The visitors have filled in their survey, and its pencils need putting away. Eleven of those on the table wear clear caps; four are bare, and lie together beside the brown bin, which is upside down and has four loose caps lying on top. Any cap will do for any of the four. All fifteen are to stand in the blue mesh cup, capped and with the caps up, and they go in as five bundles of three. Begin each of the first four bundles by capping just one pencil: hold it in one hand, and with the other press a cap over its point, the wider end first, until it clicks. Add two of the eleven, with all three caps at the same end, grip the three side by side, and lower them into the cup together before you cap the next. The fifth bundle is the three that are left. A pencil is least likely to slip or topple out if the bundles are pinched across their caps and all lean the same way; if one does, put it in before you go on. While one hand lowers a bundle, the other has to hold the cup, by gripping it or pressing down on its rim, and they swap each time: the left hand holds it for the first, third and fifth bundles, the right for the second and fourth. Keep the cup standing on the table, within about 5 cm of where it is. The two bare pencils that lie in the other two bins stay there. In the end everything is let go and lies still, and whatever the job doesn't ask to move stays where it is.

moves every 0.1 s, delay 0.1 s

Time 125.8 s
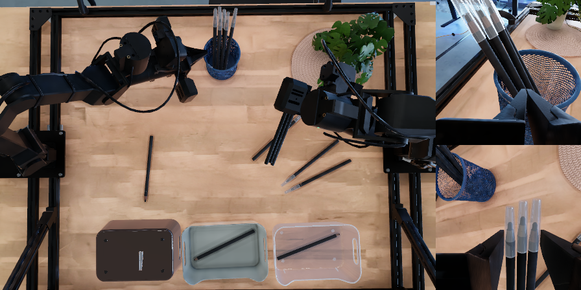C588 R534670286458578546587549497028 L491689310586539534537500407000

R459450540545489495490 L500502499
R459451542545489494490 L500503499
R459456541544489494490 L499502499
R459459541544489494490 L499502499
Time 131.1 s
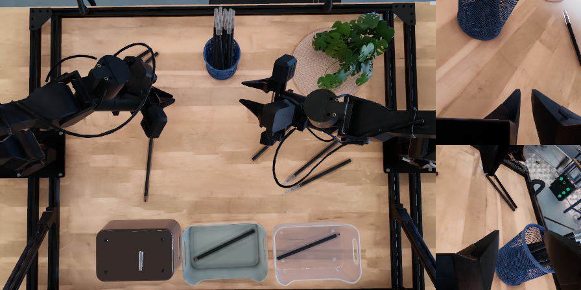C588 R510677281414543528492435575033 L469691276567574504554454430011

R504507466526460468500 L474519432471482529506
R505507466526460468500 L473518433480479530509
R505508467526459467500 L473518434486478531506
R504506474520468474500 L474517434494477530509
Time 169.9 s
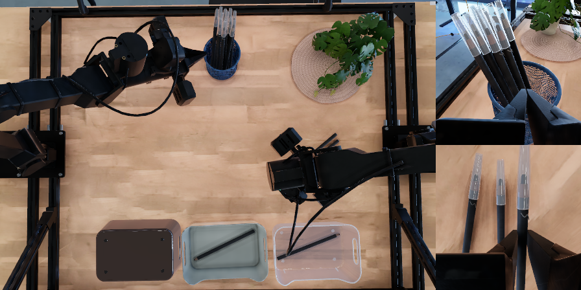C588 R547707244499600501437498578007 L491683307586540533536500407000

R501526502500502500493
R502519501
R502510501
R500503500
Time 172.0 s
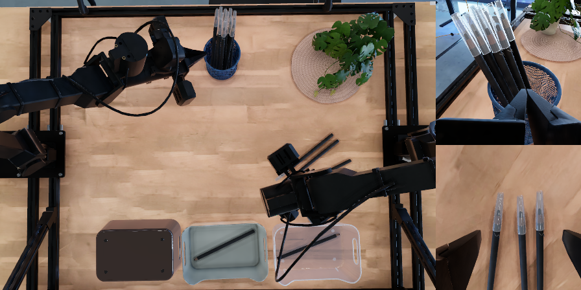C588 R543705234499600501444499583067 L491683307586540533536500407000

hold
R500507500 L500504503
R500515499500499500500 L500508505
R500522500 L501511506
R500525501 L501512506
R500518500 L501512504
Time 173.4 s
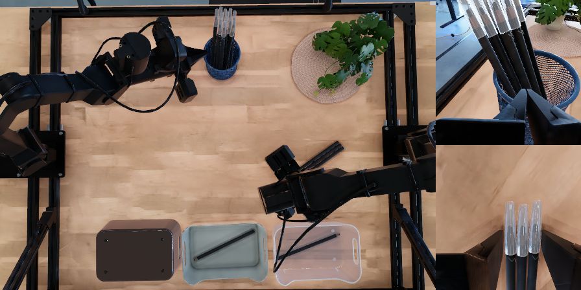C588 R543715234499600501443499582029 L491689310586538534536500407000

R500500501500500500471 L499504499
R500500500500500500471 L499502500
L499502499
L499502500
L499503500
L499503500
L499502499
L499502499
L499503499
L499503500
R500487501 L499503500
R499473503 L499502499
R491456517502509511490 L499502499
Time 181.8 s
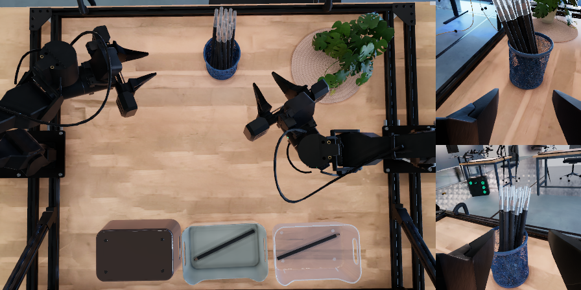C588 R521669290448515584586511550043 L461680301585540533537500407043

hold
hold
hold
hold
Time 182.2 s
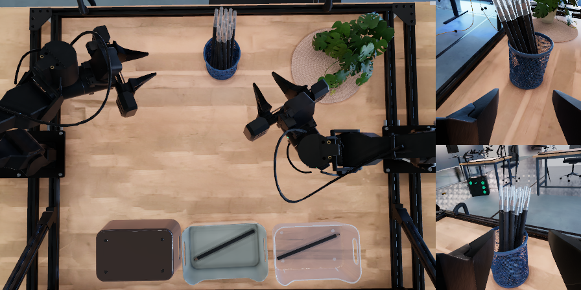C588 R521669290448515584586511550043 L461680301585540533537500407043

hold
hold
hold
hold
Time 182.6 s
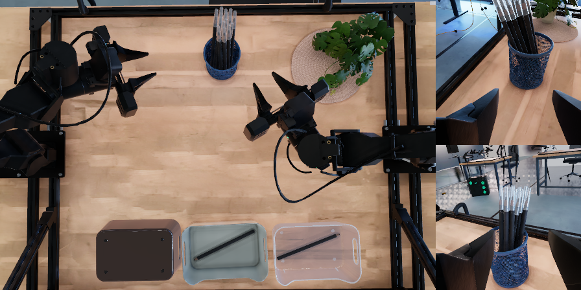C588 R521669290448515584586511550043 L461679301585540533537500407043

done
